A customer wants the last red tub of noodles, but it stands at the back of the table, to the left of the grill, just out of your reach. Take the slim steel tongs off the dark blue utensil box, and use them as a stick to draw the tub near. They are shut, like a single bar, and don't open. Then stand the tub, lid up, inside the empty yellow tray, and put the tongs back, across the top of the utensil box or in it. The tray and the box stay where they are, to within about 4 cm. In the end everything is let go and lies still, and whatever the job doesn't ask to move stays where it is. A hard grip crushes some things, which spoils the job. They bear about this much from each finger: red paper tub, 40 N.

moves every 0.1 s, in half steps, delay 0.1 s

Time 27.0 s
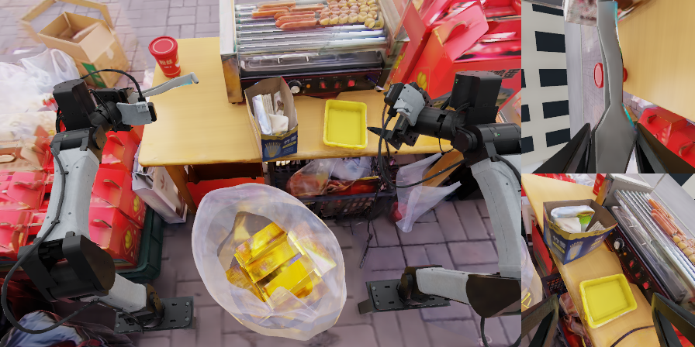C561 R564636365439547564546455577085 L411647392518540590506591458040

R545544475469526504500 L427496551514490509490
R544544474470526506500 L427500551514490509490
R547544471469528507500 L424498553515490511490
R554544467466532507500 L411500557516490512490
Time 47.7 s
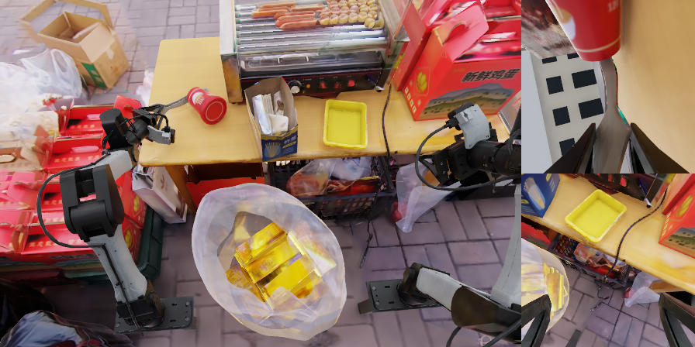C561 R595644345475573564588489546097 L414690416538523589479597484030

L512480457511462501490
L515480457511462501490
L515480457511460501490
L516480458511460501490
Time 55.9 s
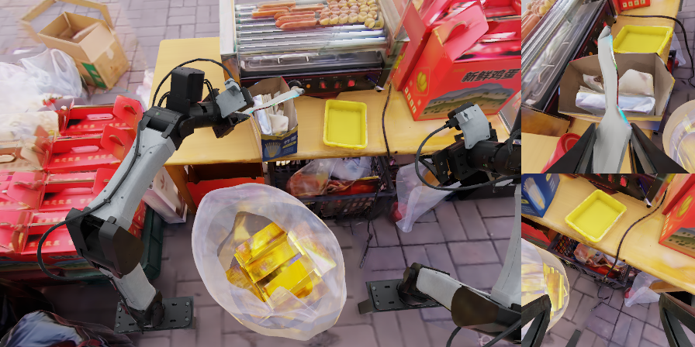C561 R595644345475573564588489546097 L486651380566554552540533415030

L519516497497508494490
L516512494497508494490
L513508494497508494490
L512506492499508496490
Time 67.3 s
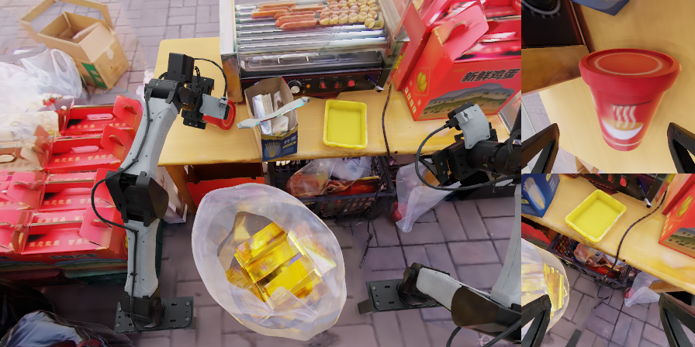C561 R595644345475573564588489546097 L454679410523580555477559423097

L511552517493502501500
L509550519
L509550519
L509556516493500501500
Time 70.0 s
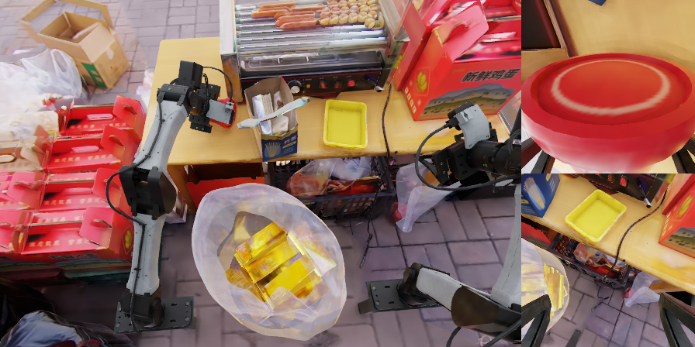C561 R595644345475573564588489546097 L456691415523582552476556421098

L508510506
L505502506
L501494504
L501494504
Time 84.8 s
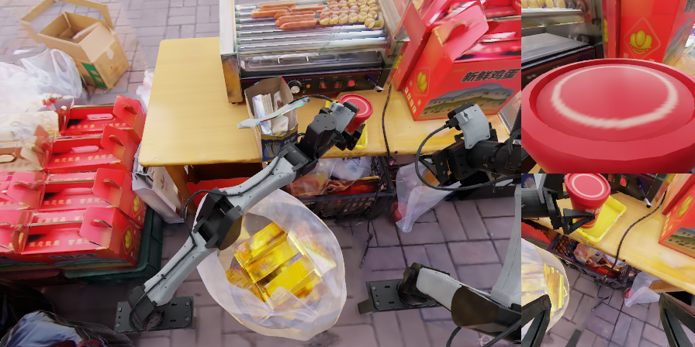C561 R595644345475573564588489546098 L562676394567519572573501431087

L505462506512500486500
L503474506509500489500
L501484504506500492500
L503492503
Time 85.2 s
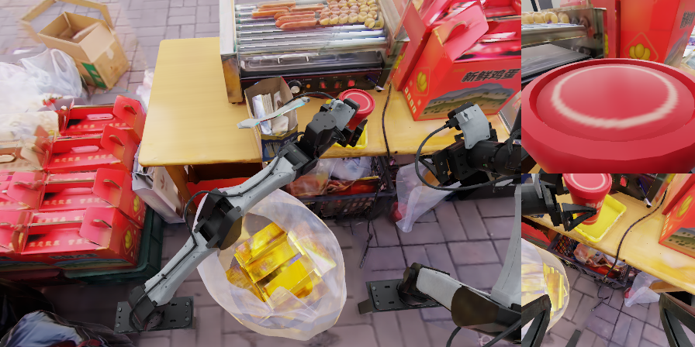C561 R595644345475573564588489546098 L562671395568512572573500431087

L501500501
hold
hold
hold
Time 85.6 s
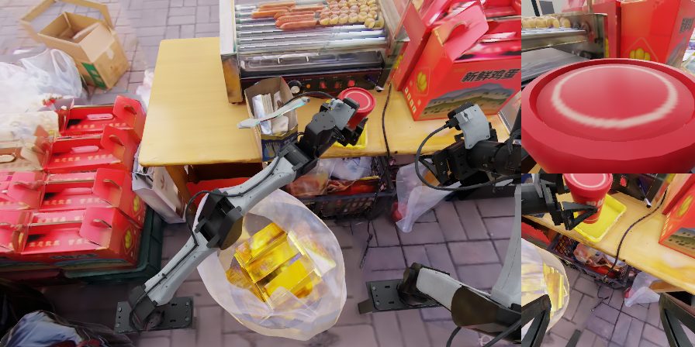C561 R595644345475573564588489546098 L563671395568510572573500431087

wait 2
L500510503
L500520508501496501500
L498534515503494500500
L496546522503492500500
L495544521503492500500
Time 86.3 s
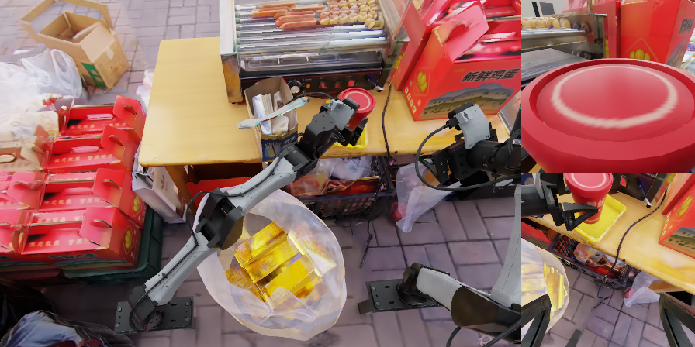C561 R595644345475573564588489546098 L563672396568509572573499431087

L495542518501492501500
L494530514503492500500
L494524511503492500500
L492520510503494500500
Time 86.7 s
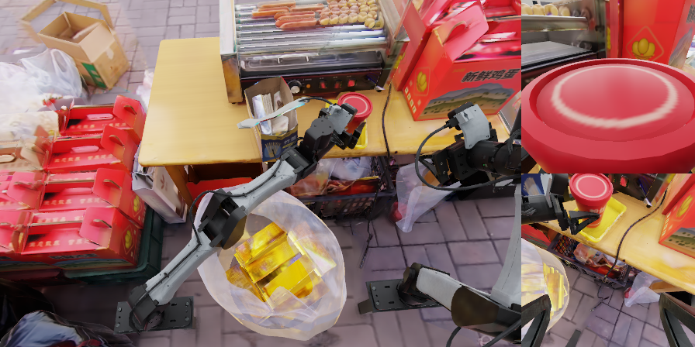C561 R595644345475573564588489546098 L563678397568508573573499432087

L492532510501494501500
L492542510498494504500
L491540508498494504500
L493536507498494504500
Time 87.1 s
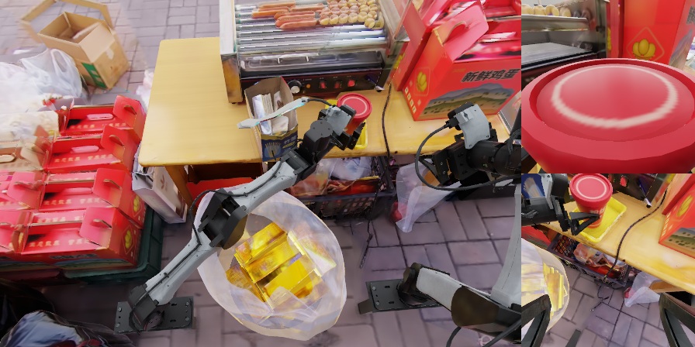C561 R595644345475573564588489546098 L563679397568507573573499432087

L493538507498494504500
L493528507500494503500
L493520507500494503500
L493520507500494503500
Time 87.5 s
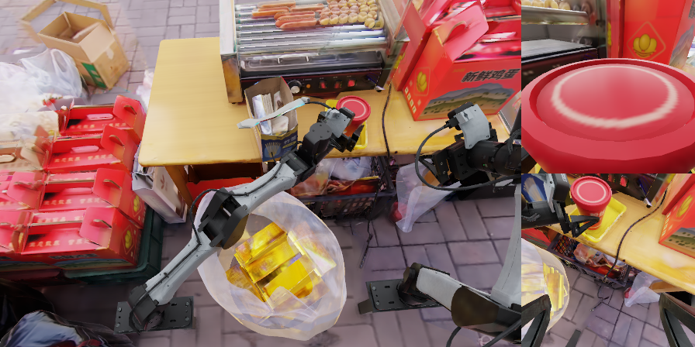C561 R595644345475573564588489546098 L563682397568507573573499432087

L493518507498494504500
L493520507498494504500
L493522507498494504500
L494522505498494504500
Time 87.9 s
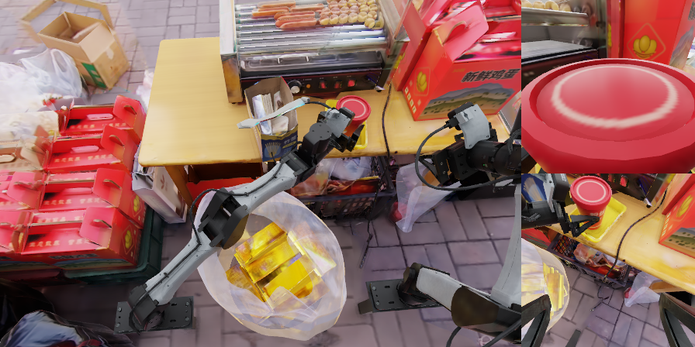C561 R595644345475573564588489546098 L563682397568506573574499432087

L496518504498496504500
L497508503
L499506501
L500506500
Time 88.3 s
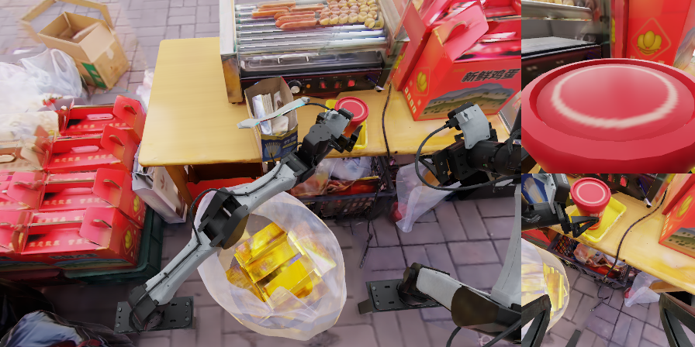C561 R595644345475573564588489546098 L562683398566507575575499434087

L500506500
L500504500
L500504500
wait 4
L501506499
L501510499
L501512499
L501514499
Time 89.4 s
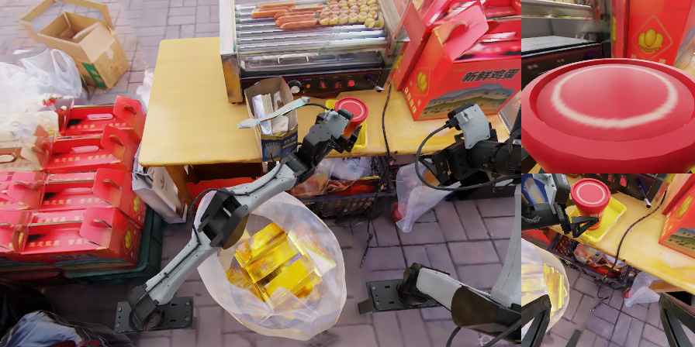C561 R595644345475573564588489546098 L562684398566508575575500434087

L501516499
L501520499
L501520499
L501518499
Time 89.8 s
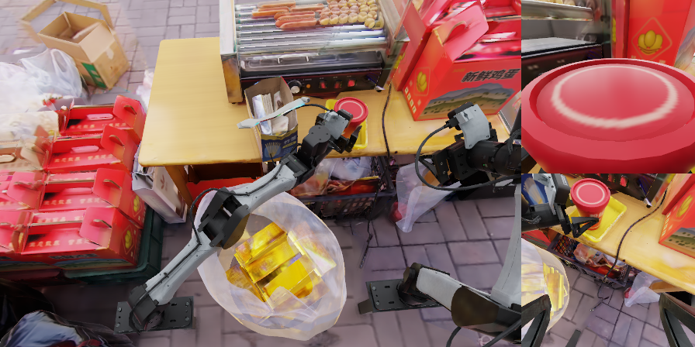C561 R595644345475573564588489546098 L562684398566506575575500434087

L501518499
L501518499
L501518499
L501518499
L501518499
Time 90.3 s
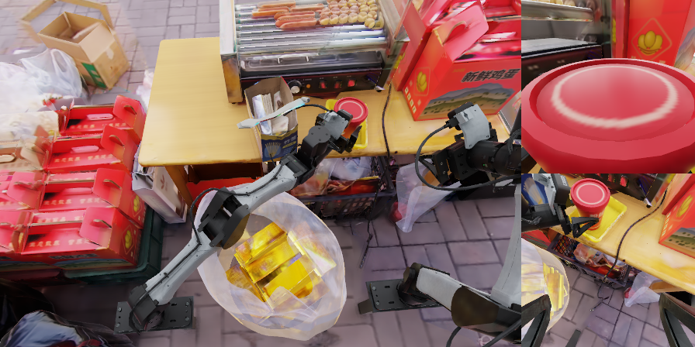C561 R595644345475573564588489546098 L562684398566506575575500434087

L501518499
L501518499
L500500500500500500500
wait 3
L500500500500500500514
L500500500500500500512
L500498500500500500508
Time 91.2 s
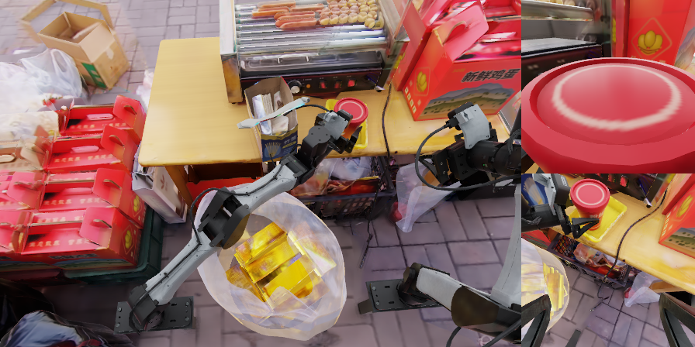C561 R595644345475573564588489546098 L562685398566506575575500434094

L500494500
L500490500
L500490500
L493490490501492499500
L487490482501484499500
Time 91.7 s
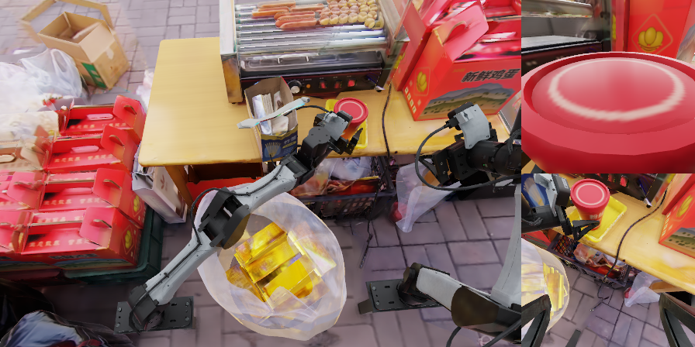C561 R595644345475573564588489546098 L562686398566507575575500434097

L476482462501472499500
L465474453500460500500
L465466438500454500500
L470448432504456496500
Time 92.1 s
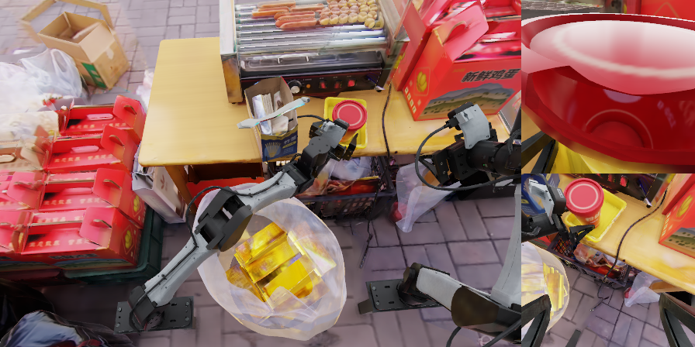C561 R595644345475573564588489546098 L558690394556508582583501444098

L476444444504464496500
L477434454506474495500
L475426463506480492500
L475422466506484492500
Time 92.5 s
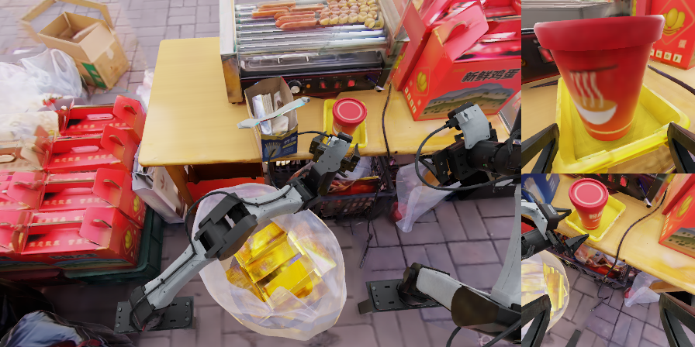C561 R595644345475573564588489546098 L556692386543510589590504456098

L482414468508486488500
L489402467511490485500
L493392466511494482500
L496386466512494481500
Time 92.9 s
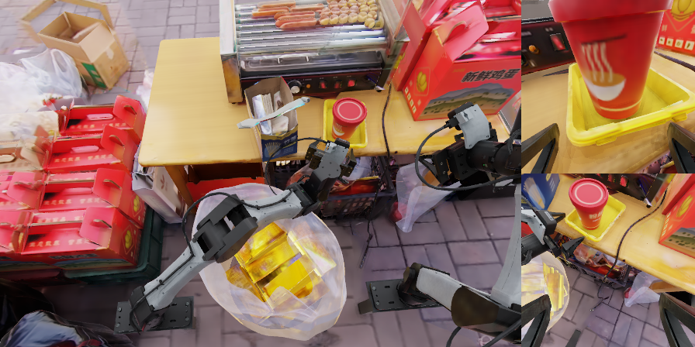C561 R595644345475573564588489546098 L553695383538514592592507461098

L494386467512494481500
L496390469512496481500
L497396473511496482500
L500400479511498482500
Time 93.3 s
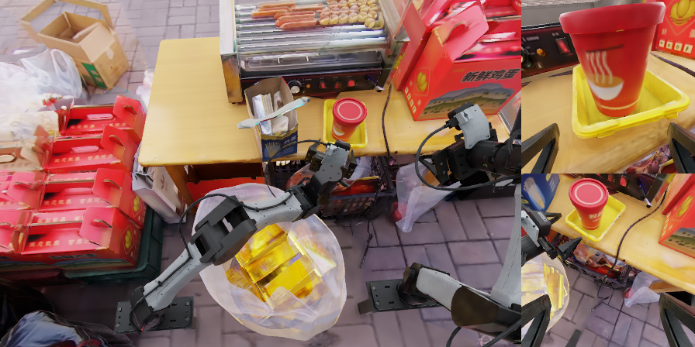C561 R595644345475573564588489546098 L552693381536513593593507463098

L499402482511498482500
L501402483511500482500
L501402483511500482500
L501402483511500482500
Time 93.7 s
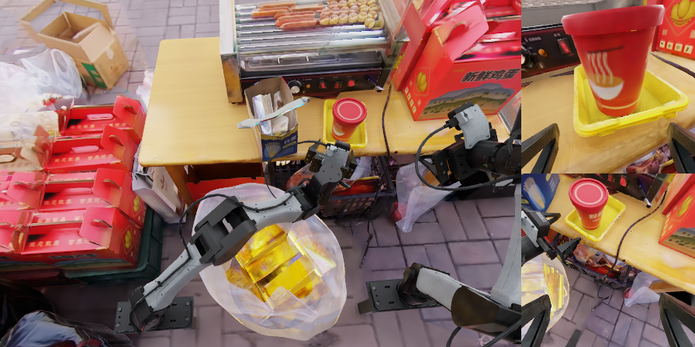C561 R595644345475573564588489546098 L552693380535512593593507464098

L502408485509500483500
L501428489509500486500
L500462494503500492500
hold
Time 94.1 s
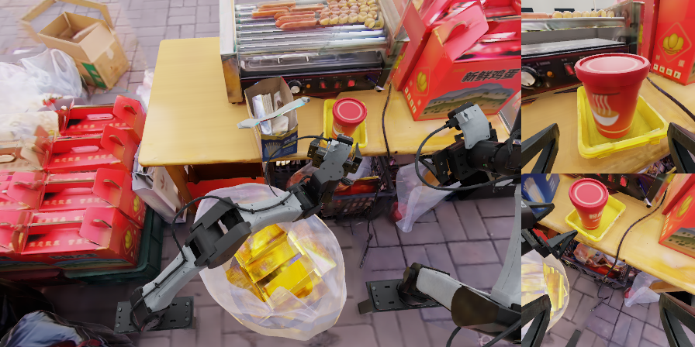C561 R595644345475573564588489546098 L552679378536504593593501464098

L500520503
L500520503
L500520503
L500520503
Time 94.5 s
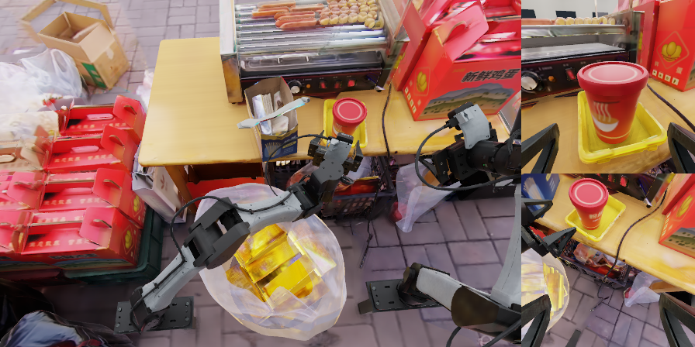C561 R595644345475573564588489546098 L552678378536503593593500464098

L500520503
L500520503
L500518503
L500518503
L500516503
L501514501
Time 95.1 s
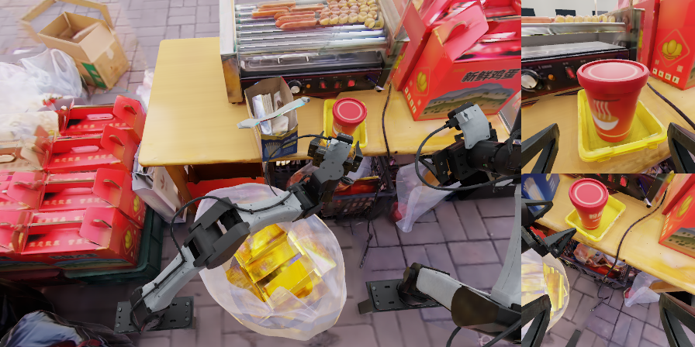C561 R595644345475573564588489546098 L552679378536504593593500464098

L501512501
L501510501
L501510501
L503510500
L503510500
L503508500
L501508501
L501508501
L501508501
L503508500
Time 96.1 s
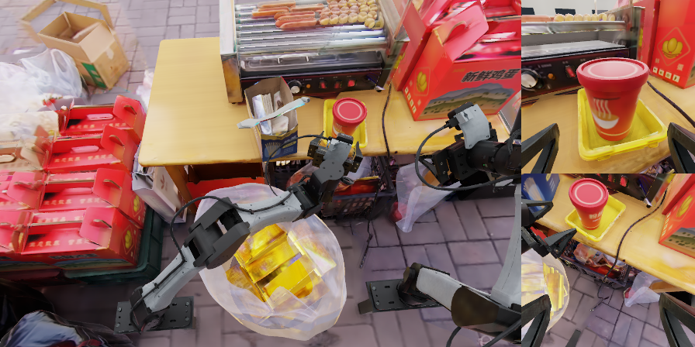C561 R595644345475573564588489546098 L552679378536505593593501464098

L501504499
hold
L500496500
L499496501
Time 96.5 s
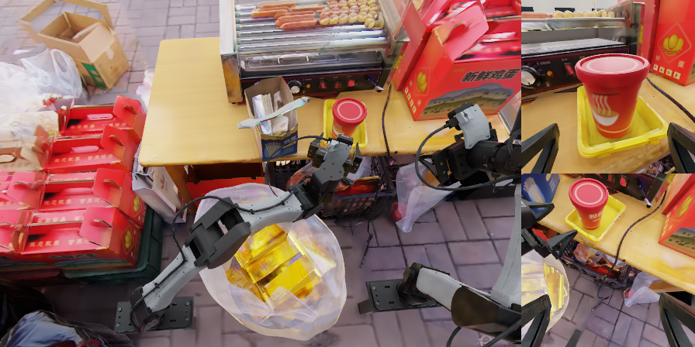C561 R595644345475573564588489546098 L552681378536506593593501464098

L500496500
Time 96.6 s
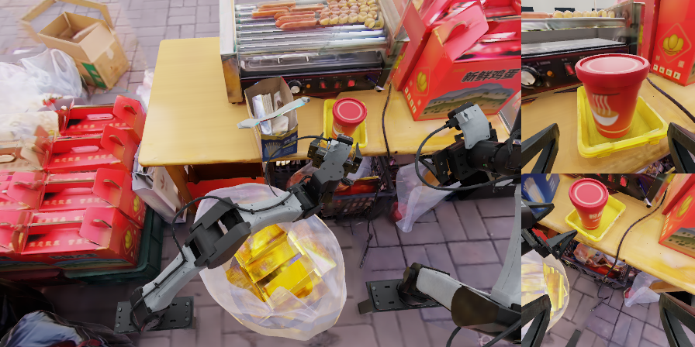C561 R595644345475573564588489546098 L552681378536506593593501464098

done
